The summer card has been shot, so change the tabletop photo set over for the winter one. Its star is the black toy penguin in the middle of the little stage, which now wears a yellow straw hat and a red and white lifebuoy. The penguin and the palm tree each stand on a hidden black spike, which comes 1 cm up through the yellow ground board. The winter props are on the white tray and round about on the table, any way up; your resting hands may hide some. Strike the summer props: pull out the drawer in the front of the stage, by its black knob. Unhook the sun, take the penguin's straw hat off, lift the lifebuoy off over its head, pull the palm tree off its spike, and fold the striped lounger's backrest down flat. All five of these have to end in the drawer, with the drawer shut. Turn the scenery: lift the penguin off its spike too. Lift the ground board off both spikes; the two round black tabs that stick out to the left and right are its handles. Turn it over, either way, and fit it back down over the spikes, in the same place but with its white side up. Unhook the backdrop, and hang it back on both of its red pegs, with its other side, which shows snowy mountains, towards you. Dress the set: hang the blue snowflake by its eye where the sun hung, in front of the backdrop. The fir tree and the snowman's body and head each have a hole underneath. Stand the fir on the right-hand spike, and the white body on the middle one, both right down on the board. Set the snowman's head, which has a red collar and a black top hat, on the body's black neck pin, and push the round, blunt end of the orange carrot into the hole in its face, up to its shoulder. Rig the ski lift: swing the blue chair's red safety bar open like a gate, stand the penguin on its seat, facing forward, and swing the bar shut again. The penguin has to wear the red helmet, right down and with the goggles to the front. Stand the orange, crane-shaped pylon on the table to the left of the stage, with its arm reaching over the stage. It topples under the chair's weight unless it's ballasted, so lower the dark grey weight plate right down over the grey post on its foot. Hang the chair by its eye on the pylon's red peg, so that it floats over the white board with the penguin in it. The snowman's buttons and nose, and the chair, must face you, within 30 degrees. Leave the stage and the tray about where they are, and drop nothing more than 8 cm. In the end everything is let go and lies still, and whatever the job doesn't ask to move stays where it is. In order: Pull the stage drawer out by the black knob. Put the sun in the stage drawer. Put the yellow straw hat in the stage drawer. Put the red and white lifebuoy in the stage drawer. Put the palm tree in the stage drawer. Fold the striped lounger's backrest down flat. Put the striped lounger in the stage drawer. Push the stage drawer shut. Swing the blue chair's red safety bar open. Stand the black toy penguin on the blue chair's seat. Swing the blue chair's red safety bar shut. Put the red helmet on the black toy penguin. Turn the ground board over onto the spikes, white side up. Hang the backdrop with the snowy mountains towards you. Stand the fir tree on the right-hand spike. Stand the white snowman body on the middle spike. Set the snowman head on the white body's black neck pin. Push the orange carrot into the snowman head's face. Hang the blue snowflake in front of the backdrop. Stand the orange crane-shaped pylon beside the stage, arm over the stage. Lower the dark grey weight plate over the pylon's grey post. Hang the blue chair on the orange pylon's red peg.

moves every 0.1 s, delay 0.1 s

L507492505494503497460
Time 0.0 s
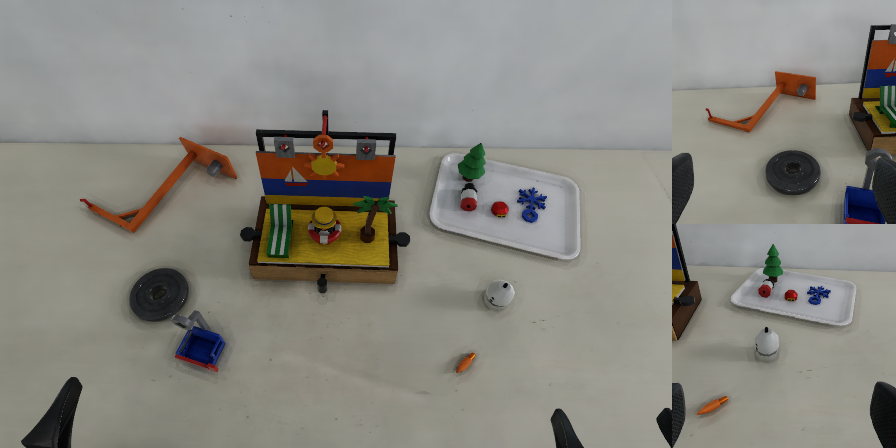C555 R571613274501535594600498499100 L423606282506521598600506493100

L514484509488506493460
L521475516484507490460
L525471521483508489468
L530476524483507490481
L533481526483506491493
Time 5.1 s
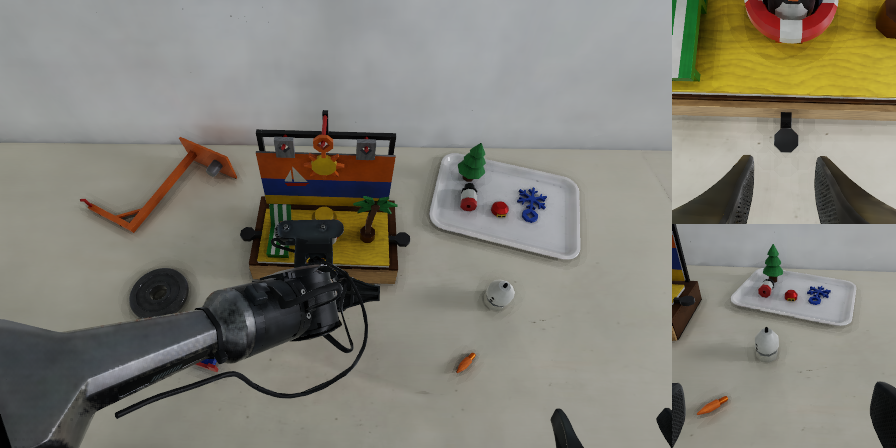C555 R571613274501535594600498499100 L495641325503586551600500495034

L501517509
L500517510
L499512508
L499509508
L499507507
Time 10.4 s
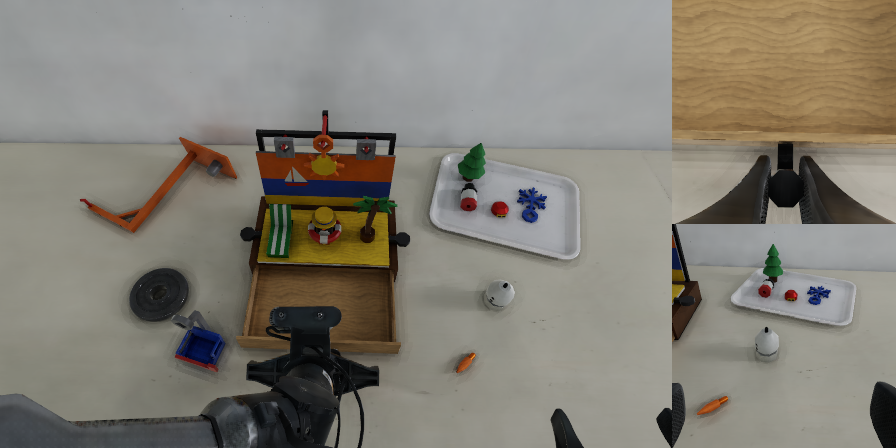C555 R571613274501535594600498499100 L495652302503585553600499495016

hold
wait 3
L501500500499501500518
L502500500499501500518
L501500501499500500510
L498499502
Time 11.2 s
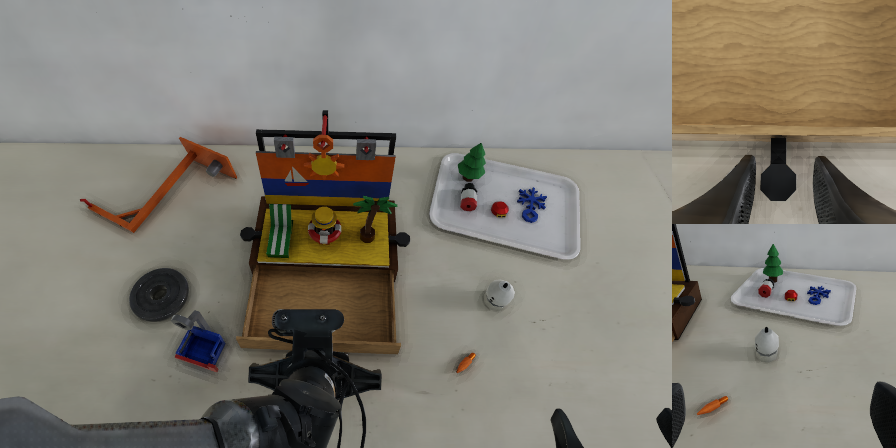C555 R571613274501535594600498499100 L496652301504585552600499494032

L498499503
L497499503
L497489498
L496481492
L496472491502499500500
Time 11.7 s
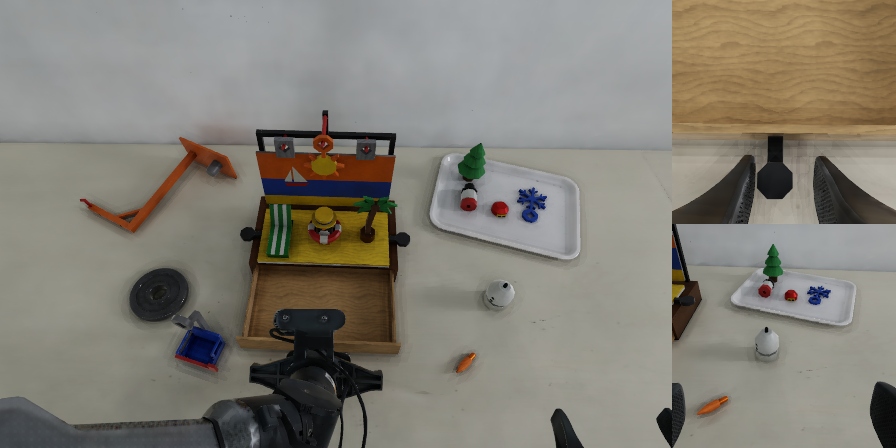C555 R571613274501535594600498499100 L496651300504586552600499494033

L496469491503499501500
L495465505506499502518
L494462518509499502518
L496454533512499501509
L496448543515500500500
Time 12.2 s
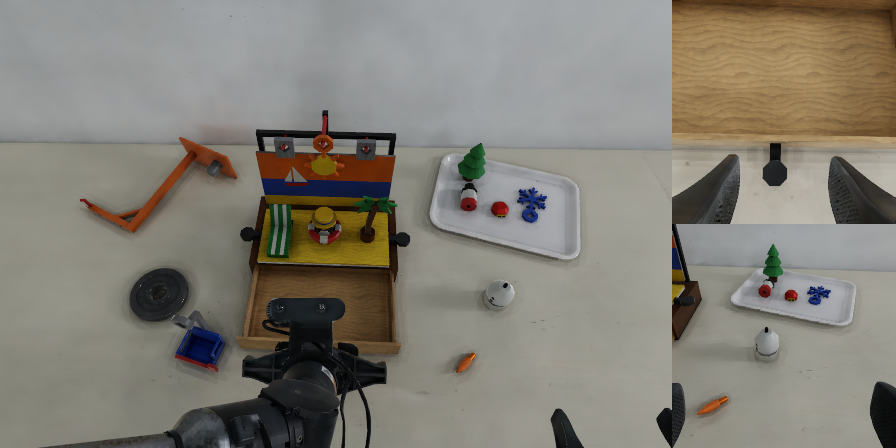C555 R571613274501535594600498499100 L496639301504582557600498494050

L495445549516500501500
L495444549516500501500
L495444549516500501500
L495444548516500501500
L494444548517500502500
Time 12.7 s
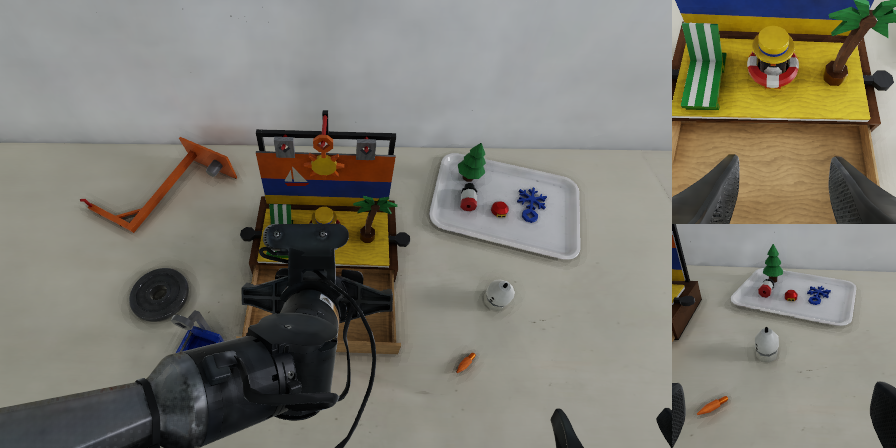C555 R571613274501535594600498499100 L498618320506570572600498493050

L494444548517499502500
L494447546516499502500
L495451545515499502500
L495468534510499502500
L495483523506499502500
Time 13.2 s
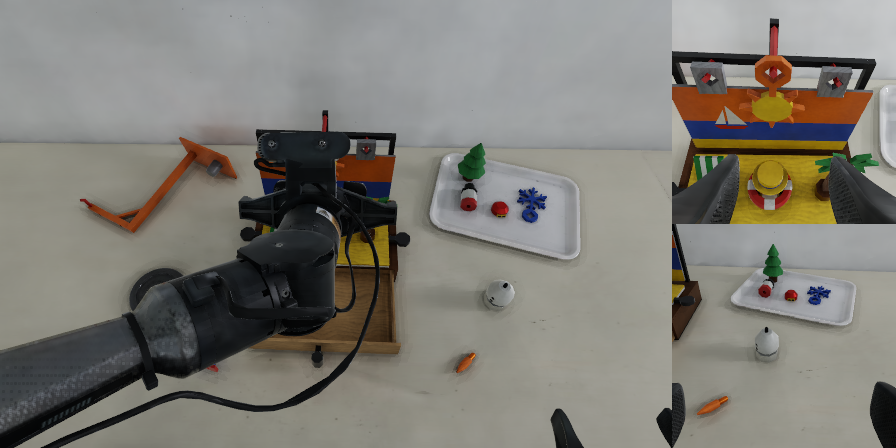C555 R571613274501535594600498499100 L498597339507553585600498493050

L496493515503500502500
L497497512503500502500
L499496512503500501500
L499495512
L499495511
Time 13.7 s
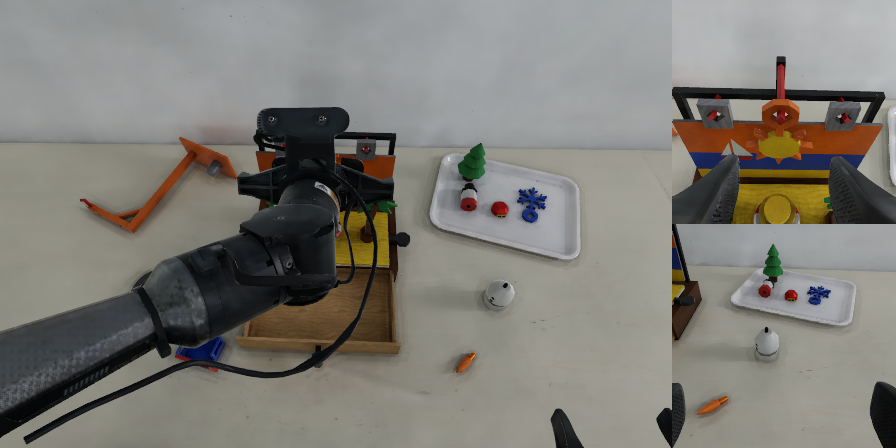C555 R571613274501535594600498499100 L497595344505550586600500494050

L499495508
L500496505
L500497503
L500498502
L500498502
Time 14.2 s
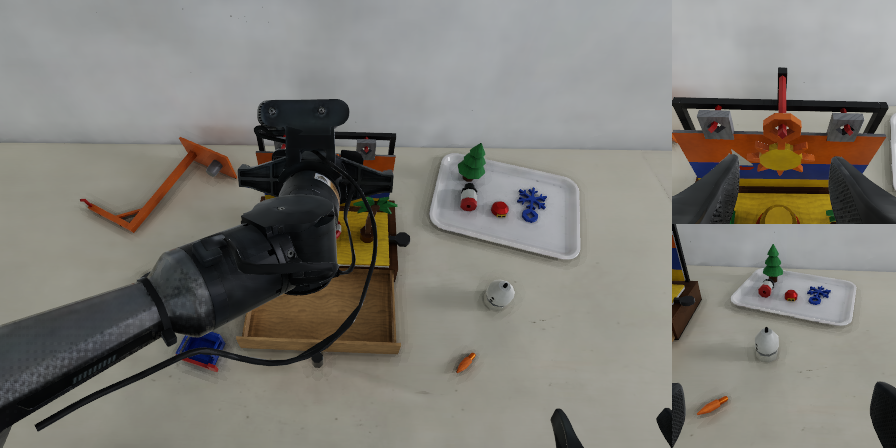C555 R571613274501535594600498499100 L497595346505549587600500494050

L500498502
L500498502
L500498501
hold
hold
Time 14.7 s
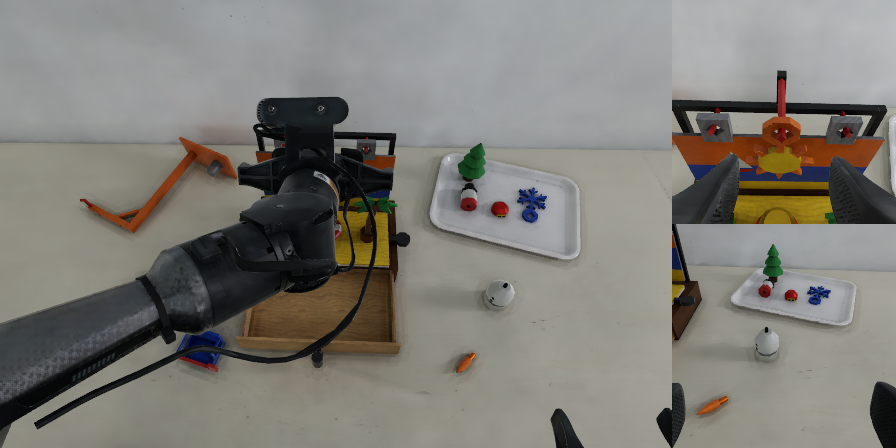C555 R571613274501535594600498499100 L497594347505549587600500494050

hold
L499503506
L499505513500499501500
L499508516
L499508516
L500507512
L501505509
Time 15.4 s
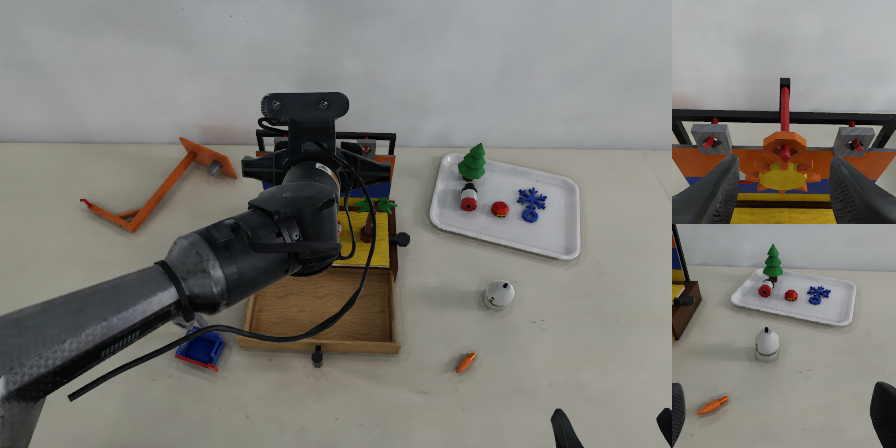C555 R571613274501535594600498499100 L497597352504549587600501495050

L501504508
L501504507
L500504506
L500503505
L500503505
